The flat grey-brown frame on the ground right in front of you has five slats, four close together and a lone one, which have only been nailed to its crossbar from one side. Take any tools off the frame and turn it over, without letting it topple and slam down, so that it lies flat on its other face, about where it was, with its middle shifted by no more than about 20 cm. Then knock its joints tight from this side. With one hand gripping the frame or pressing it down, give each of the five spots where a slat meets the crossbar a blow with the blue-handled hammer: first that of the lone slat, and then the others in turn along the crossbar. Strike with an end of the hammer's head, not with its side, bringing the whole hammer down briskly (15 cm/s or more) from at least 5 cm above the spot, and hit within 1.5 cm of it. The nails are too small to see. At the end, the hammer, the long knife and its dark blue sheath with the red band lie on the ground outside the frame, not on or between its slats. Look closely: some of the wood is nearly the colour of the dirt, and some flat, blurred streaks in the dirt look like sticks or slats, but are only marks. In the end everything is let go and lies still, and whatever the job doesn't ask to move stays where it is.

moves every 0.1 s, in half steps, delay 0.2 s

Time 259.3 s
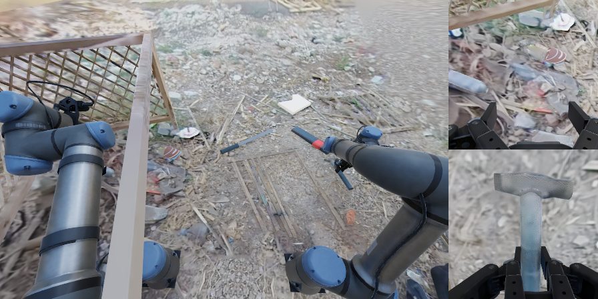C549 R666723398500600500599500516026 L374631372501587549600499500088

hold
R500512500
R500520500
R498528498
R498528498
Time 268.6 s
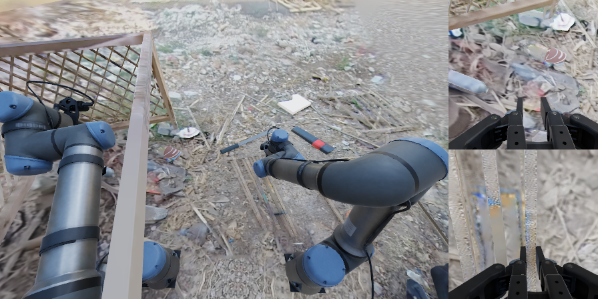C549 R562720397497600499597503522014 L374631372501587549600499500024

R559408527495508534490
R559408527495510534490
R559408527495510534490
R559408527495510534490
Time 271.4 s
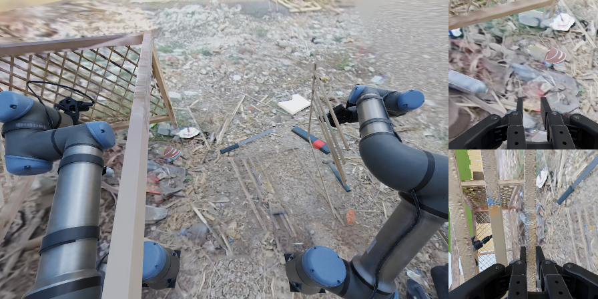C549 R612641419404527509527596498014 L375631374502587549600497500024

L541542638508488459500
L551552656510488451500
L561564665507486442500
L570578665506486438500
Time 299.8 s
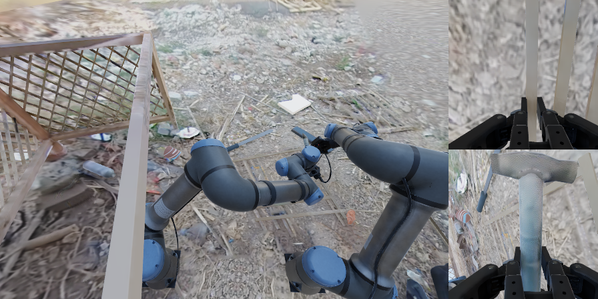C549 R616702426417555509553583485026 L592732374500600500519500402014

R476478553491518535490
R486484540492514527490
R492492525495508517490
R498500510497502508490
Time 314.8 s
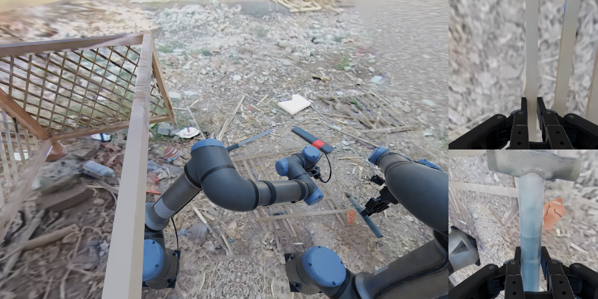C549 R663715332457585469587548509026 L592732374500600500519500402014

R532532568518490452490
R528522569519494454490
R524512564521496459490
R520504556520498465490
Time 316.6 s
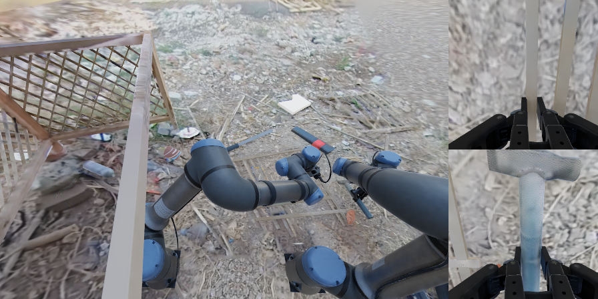C549 R672725354509599490598493520026 L592732374500600500519500402014

R498516498
R498508498498500500519 L500500500500500500514
R498506498498500500519 L500500500500500500509
R500468500498500500519 L500466500500500500509
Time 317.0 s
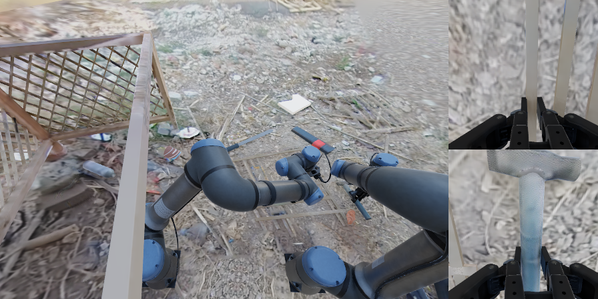C549 R672728354509599490598493520026 L592732374500600500519500402014

R500432500500500500513 L500430500
R500402502500500500540 L500398500500500500540
R500402500500500500540 L500392500500500500540
R500390500500500500540 L500386500500500500540
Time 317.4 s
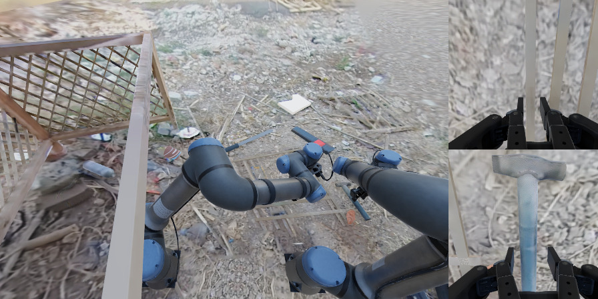C549 R672716354510599489598493520051 L592720374500600500519500402031

R500378500500500500531 L502378500500500500540
R500416500500500500519 L502420500500500500536
R500466500500500500506 L500466500500500500522
L500502500500500500509
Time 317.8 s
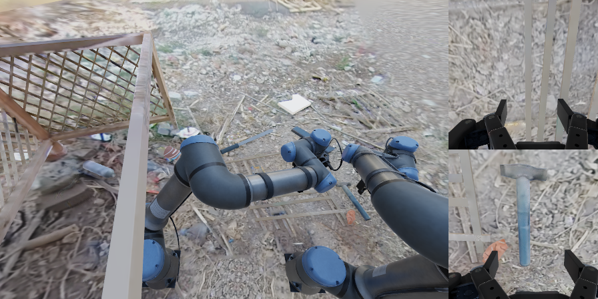C549 R672698354510599489598493520087 L593702374500600500519500402078

hold
hold
hold
hold
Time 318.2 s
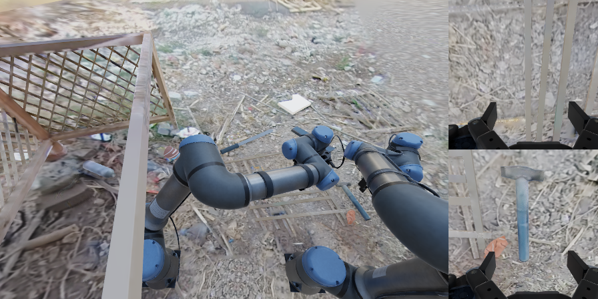C549 R672698354510599489598493520087 L592702374500600500519500402087

hold
hold
hold
hold
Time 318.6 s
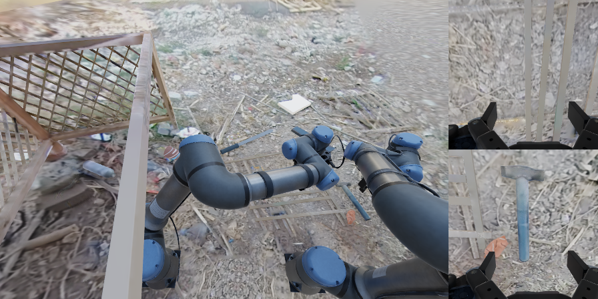C549 R672698354510599489598493520087 L592702374500600500519500402087

hold
hold
hold
hold
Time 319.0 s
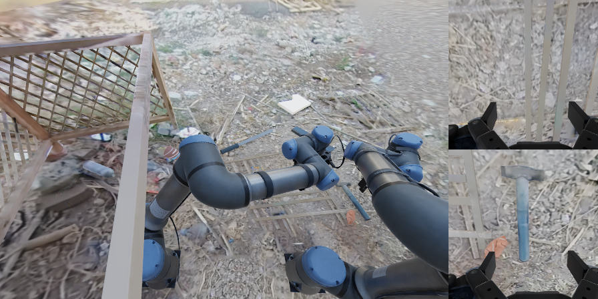C549 R672698354510599489598493520087 L593702374500600500519500402087

hold
hold
hold
hold
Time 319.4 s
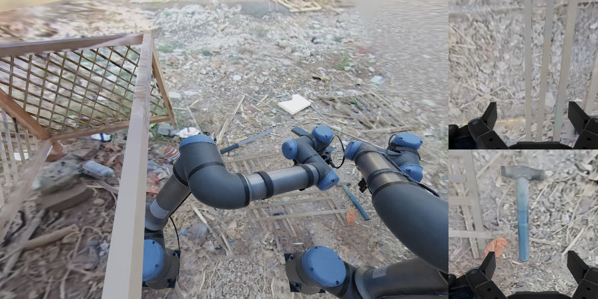C549 R672698354510599489598493520087 L593702374500600500519500402087

done
